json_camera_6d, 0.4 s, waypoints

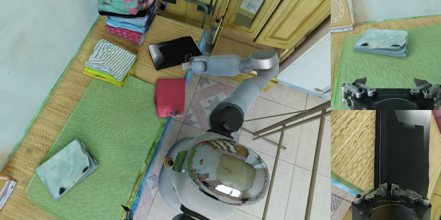R 145 -369 1362, -18 -37 91, -22 -89 -40, 10. L -255 516 941, -66 -28 70, 60 -76 26, 103. Camera 1233, 0 -30 -95
{"right": {"position": [0.145, -0.369, 1.362], "rotation": [-0.959, 0.272, -0.080, -0.219, -0.889, -0.402], "gripper": 0.010}, "left": {"position": [-0.255, 0.516, 0.941], "rotation": [-0.456, -0.588, -0.668, 0.600, -0.757, 0.258], "gripper": 0.103}}

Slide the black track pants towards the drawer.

{"right": {"position": [0.153, -0.332, 1.358], "rotation": [-0.973, 0.221, -0.070, -0.178, -0.906, -0.384], "gripper": 0.000}, "left": {"position": [-0.255, 0.516, 0.941], "rotation": [-0.456, -0.588, -0.668, 0.600, -0.757, 0.258], "gripper": 0.103}}
